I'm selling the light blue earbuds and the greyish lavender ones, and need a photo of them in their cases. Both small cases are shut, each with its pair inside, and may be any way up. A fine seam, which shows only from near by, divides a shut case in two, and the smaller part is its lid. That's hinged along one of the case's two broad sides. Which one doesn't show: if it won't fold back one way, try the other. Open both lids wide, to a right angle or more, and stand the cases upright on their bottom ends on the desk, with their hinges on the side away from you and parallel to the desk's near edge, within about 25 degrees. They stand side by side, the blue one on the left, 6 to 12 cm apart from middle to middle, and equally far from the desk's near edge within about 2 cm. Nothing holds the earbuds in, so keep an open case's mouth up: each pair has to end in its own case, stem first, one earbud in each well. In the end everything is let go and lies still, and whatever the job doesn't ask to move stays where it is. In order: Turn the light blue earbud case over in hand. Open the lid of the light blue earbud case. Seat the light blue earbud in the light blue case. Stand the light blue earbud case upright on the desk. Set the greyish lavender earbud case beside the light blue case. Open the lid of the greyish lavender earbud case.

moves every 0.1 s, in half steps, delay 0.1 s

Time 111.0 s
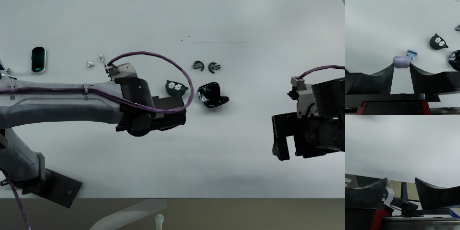C564 R572647301493592539599501516086 L472654329475568569594500535045

L555506479537544516490
L549508478539544518490
L547512476540546522490
L543514477540546522490
L541514477542546522490
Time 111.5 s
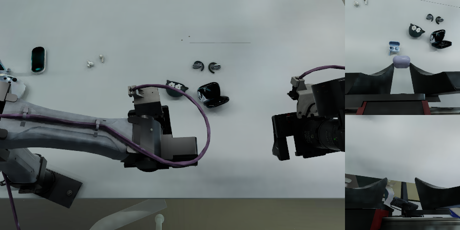C564 R572647301493592539599501516086 L487655321499554584600492506045

R470504503496510499500 L531512481542542523490
R440506504490518500500 L522510484542538523490
R433504509490522500500 L509506492536530524490
R423500515492530499500 L505506491536530524490
R424496517491538497500 L510504488538532520490
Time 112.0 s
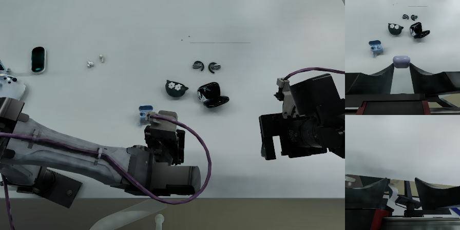C564 R565649300495594533599501511086 L499659314524538589597490478045

R434496517494536499500 L500500490534526523490
R430500518494538499500 L492502491537526526490
R426500516492542499500 L502504489537528518490
R432500519496536501500 L493510493534524523490
R428506518494538503500 L489528492538526532490
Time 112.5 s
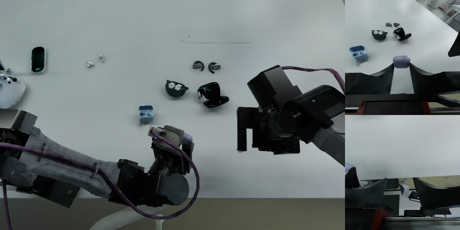C564 R551651301502597523600500491086 L508657310546520586589483457045

R425506514490542502500 L498542488537530528490
R436506515494534503500 L496550488532526533490
R435512513494532503500 L507574479527522538490
R437508510493532505500 L526578471521518527490
R433508511493532505500 L533580466515516520490
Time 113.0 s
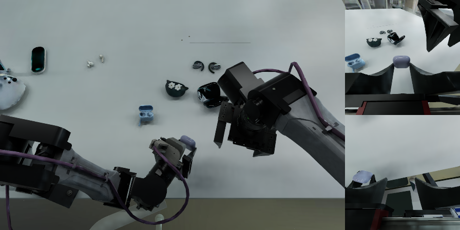C564 R540653303506599514596498471086 L510661308557508582582493443045

R424516506489536508500 L528572473513512516490
R417522503485540510500 L521556482508508509490
R418526505489546510500 L513546490505504507490
R419528503491548510500 L507542493505502507490
R443518499495534507500 L507528495503502506490
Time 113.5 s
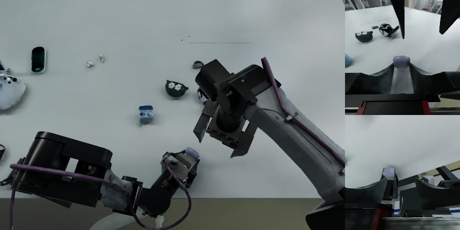C564 R527657305504600505587498450086 L513673304561508579579500439045

R453520500495524507500 L507518495
R461524498495516507500 L505512495
R461530498495510505500 L505512495
R465530496492508503500 L505512495
R465526498495506505500 L505512495
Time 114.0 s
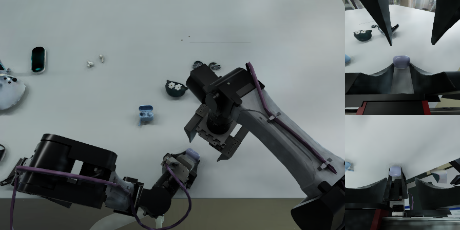C564 R521661305502600500579499439086 L514674304561508579579501439045

R471518497497504505500 L503512495
R475516496 L502510498
R477518496 L500508498
R480524491 L498508498
R483530484 L496508499
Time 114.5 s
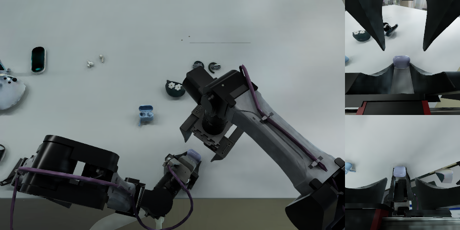C564 R518664306499600499577501437086 L514674304561508579579501438045

R487524484 L496508501
R490514485 L496508501
R490510489 L496508501
R492510489 L496508501
R492510489 L496508501
R492510489 L496506501
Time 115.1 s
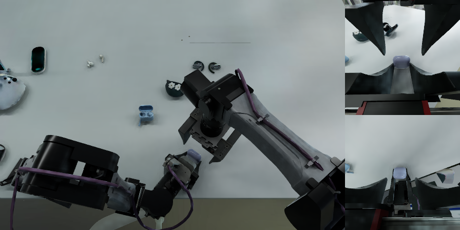C564 R517666305499600498577500437086 L514674304561508579579501438045

R492506491 L496506501
R495502495 L496506501
L496506501
L496506501
L496506501
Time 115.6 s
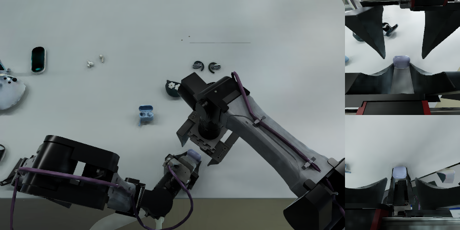C564 R516667303500600498578499437086 L514674304561508579579501438045

L498506500
L498506500
R497506505500500500467 L496506501
R493508507500500500467 L498506500
R489512508500500500480 L498506500
R489516510 L498506500
R491514508 L498506500
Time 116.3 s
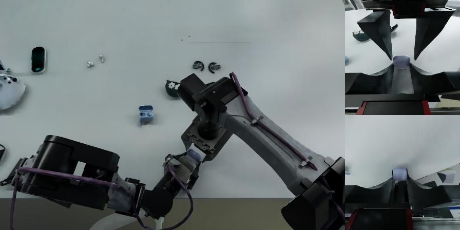C564 R516668304500600497577498437053 L514674304561508579579501439045

R491518508 L498504500
R491518506 L498504500
R498514498 L498504500
R500510498 L498504500
R500510498 L498504500
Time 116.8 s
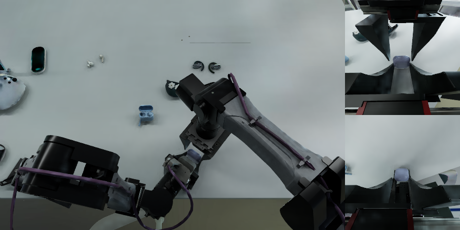C564 R515669305499600498577500437053 L514674304561508579579501439045

R500510498 L498504500
R500510498 L498504500
R500508500 L498504500
L498504500
L498504500
L498504500
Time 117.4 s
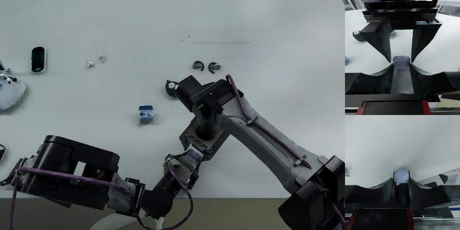C564 R515671304500600497578498437053 L514674304561508579579501439045

R500496502 L498504500
R500496502 L498504500
R500496502 L498504500
R500496502 L498504500
R500496502 L498504500
R500496502 L498504500
R500496502 L498504500
R500496502502500500495 L498504500
R500496502502500500495 L498504500
R500496500502500500495 L498504500
R498496502502500500495 L498504500
R498496502502500500495 L498504500
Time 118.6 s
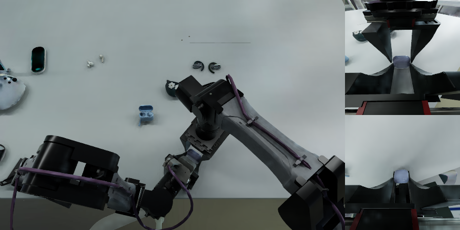C564 R515671304500600497578498437047 L514674304561508579579501439045

R496496503 L498504500
R496496503 L498504500
R498496502 L498504500
R498486502 L498504500
R498476502506500497500 L498504500
R497466505508500497500 L498504500
R495456507510500498500 L498504500
R495448507510502500500 L498504500
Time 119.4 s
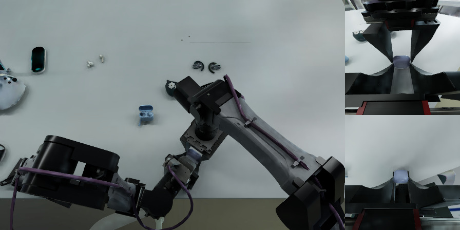C564 R515671304503600498578496438046 L514674304561508579579501439045

R495438507512502500500 L498504500
R495440509511502504500 L498504500
R493444509511502506500 L496506503
R491446510510504511500 L494508503
R491446510510504511500 L494508503
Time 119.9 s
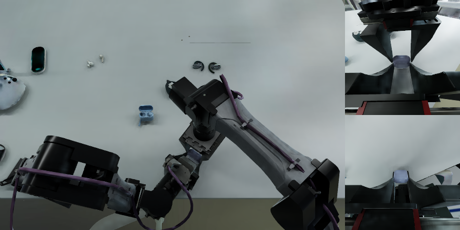C564 R515670304508600500578493438046 L515674303562507578579500438045

R493446509508504511500 L496508503
R493446509508502511500 L496506503
R491448508508502511508 L496506503
R493460505506502509500 L496504503
R492468501504502510500
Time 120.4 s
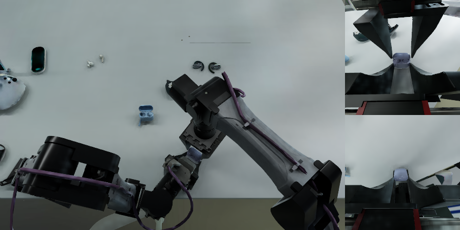C564 R516667305508600502578495438046 L514674303561507579579501439045

R494472501503502508500
hold
R510538496492498491500
R511556494490498487500
R500500500500500500500
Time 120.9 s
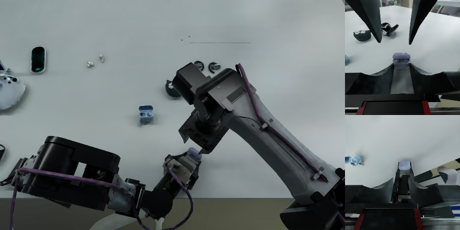C564 R513656305499600508577506437045 L514674303561507579579501439045

R500500500
hold
hold
hold
hold
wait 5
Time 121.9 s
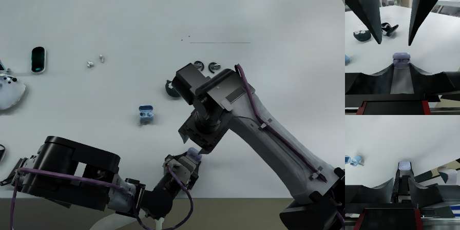C564 R513657305499600508577505437045 L514674303561507579579501439045

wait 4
R500496500
hold
R500496500
R500496500
R503498504513492492540
R505502505523484482540
R507502505534478474525
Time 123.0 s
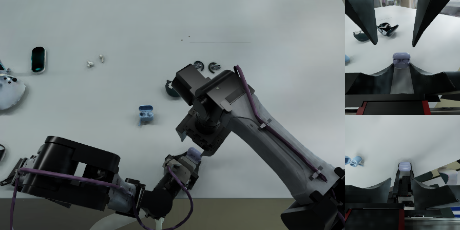C564 R513658306500599510578506437072 L514674303561507579579501439045

R509502503540474469500
R512502502522472472500
R519504505502474477500
R516506512492474487500
R505522517489472494500
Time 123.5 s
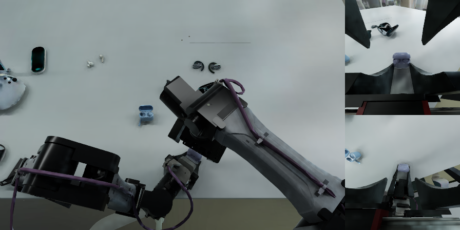C564 R513655305508597525587505451086 L514674303561507579579501439045

R508546515481464493500
R510556511475454496500
R508550509481448495500
R505538505489444496500
R501530506491442495500
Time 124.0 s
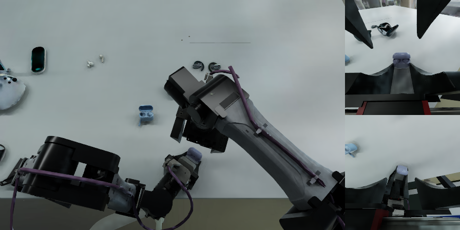C564 R514657307504598519596502471086 L514674303561507579579501439045

R505532503489440496500
R507532505491440495500
R508534509495442495500
R505534507493442493500
R510534496489442492500
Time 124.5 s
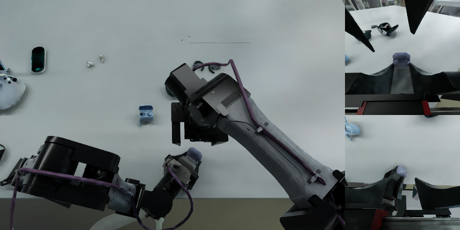C564 R514657309497598520600502504086 L514674303561507579579501439045

R506530499491442493500
R501532504495440495500
R501532506497442496500
R500532502497442496500
R503528495495440497500
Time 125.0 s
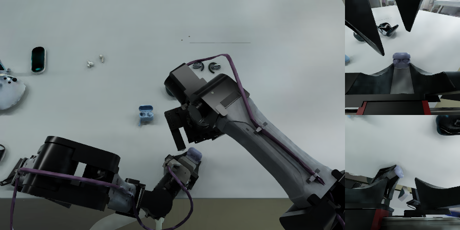C564 R515659309493598518593500537086 L514674303561507579579501439045

R501516496498440498500
R500506498500440502500
R500496498503440504500
R498496498503446506500
R497500496503452506500
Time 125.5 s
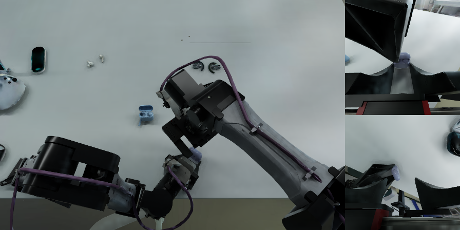C564 R515663309489598515575499566086 L514674303561507579579501439045

R497512496501466504500
R499520494498478502500
R497522494496488501500
R497518494496492501500
R496516499498494502500
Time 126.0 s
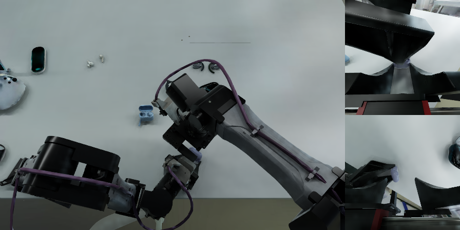C564 R515665309485598514564499577086 L514674303561507579579501439045

R498522500498494502500
R502520498
R500512500
R500504500
hold
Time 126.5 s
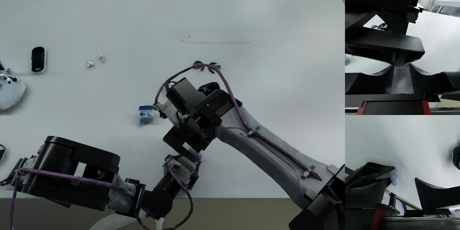C564 R515669309486598513563499577086 L514674303561507579579501439045

hold
hold
R498500500498498502494
R500500500498498502494
R500500502498500502489
R500500502498500502489
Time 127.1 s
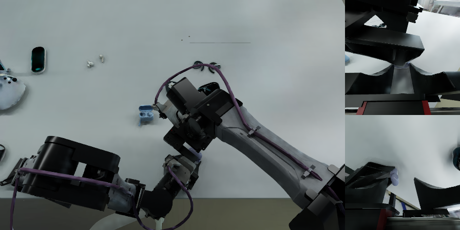C564 R515669309484598513563500578079 L514674303561507579579501439045

R500500500500500500489
R498500500500500500489
R498500498500500500489
R498500500500500500489
R498500500500500500489
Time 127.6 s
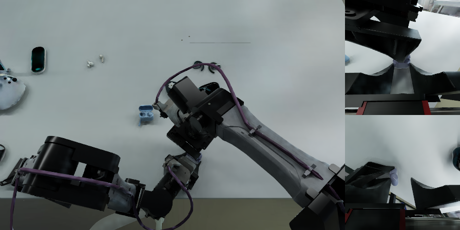C564 R515669309484598512563501578058 L514674303561507579579501439045

R498500500500500500489
R500500502502500498489
R500500502502500498489
R500500502502500498489
R502500502502500498489
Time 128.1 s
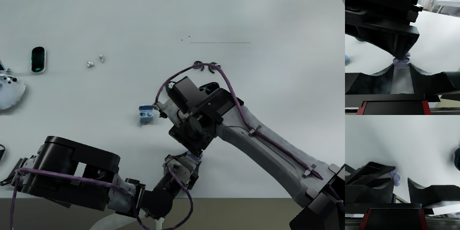C564 R515669309483598512562502578038 L514674303561507579579501439045

R502500502502500498489
R500500502502500500489
R500500502500500500489
R500500500500500500489
R500500500500500500490
